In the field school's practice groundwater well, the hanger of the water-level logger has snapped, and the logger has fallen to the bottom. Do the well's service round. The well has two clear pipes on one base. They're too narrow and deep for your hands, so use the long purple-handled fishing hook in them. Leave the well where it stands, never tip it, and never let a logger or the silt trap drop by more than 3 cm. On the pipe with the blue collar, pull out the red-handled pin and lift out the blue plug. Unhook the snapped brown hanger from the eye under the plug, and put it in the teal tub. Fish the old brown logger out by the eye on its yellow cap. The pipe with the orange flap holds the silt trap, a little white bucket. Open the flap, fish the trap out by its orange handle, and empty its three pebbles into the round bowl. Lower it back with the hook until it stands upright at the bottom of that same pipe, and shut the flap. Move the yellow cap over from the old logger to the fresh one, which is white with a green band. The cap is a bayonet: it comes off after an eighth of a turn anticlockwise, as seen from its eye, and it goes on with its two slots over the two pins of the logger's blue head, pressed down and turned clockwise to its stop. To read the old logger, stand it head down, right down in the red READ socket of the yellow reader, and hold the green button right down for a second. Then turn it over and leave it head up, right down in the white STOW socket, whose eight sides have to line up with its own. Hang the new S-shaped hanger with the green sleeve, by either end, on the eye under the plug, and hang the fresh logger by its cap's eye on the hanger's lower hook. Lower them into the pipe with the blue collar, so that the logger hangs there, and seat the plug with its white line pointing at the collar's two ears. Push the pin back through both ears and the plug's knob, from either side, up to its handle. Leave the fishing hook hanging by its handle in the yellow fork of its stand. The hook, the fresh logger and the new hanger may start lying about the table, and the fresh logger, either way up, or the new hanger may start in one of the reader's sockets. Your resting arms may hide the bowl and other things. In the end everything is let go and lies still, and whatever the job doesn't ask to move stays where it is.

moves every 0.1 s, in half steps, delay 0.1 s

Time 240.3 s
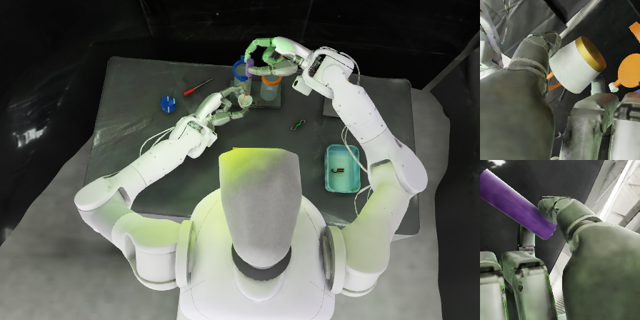C573 R510712379407526473528500404016e607734308 L507771379597521514485503599057e409748294

R504500502 L470492495
R514498507500506500490 L448490494
R527496513500512500490 L434486491
R533498526500522502490 L448490494
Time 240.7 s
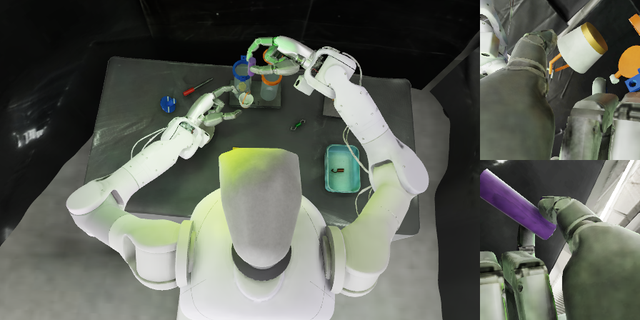C573 R513712381406527477524500403016e608734307 L497768377597521514486503599058e405745291

R536500536500532502490 L468494496
R532506549498544500490 L486498497
R527508557498554498490 L494500500
R525506559498558500490
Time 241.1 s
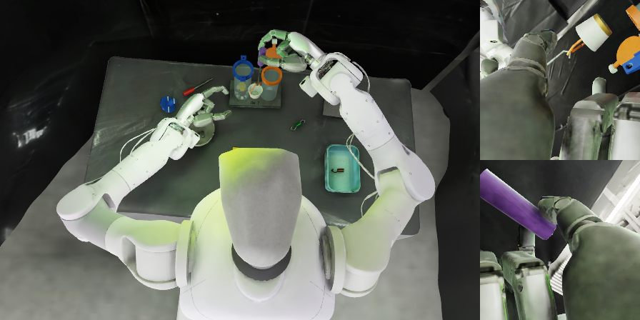C573 R519713391404526508491499400016e611735304 L494768377597521514485503599058e402743288

R527506561500558500490
R531506559500550500490e498486508
R535504554498544500490e499478512
R536504548500534500490
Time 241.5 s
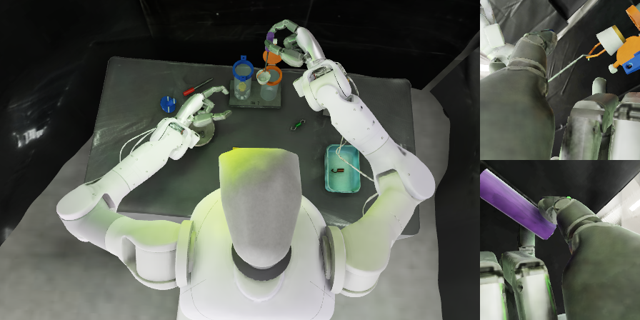C573 R527714404415527545453498412016e611734304 L493768377597521514485503599058e402743288

R532506541500522500490
R523508531500514500490
R515504521500508500490e504478506
R509502512e508474506
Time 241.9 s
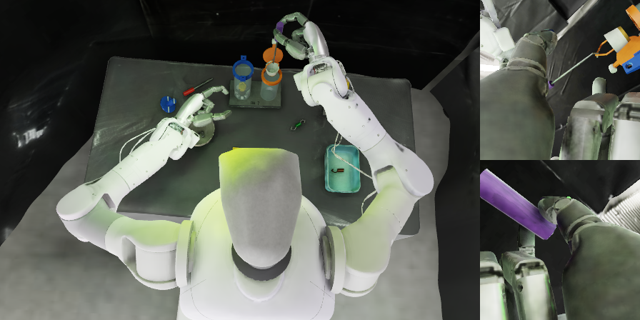C573 R531716411420527554443498418016e610733306 L493768377597521514485503599058e402742288

R506498506
R502502504
hold
hold
